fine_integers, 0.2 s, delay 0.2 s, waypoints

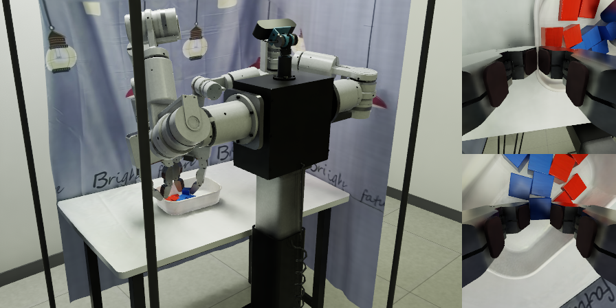R 468 64 43, 7 13 -99, 79 60 13, 34. L 436 205 63, -10 -12 -99, -13 -98 14, 17. Camera -1034 1085 863, 72 -60 -34, -64 -77 0
46791,6416,4312,13932,28027,2257,3403,43613,20464,6350,30020,-2003,-1394,1685

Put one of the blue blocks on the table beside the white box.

47084,5204,8701,12578,28700,2146,3331,43613,20464,6351,30054,-2036,-1363,1644
